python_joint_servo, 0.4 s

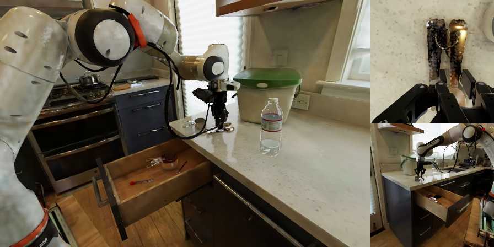R joints -11 38 9 -81 -7 120 29, 722 -50 21, -1 0 -100, 50 87 -1, 28. Camera 77 -487 380, 64 65 -40, 69 -72 -8
arm.servo_j([-0.189, 0.664, 0.159, -1.411, -0.122, 2.089, 0.507])
arm.gripper.move(0.028)

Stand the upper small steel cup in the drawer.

arm.servo_j([-0.192, 0.494, 0.204, -1.517, -0.113, 2.031, 0.426])
arm.gripper.move(0.040)
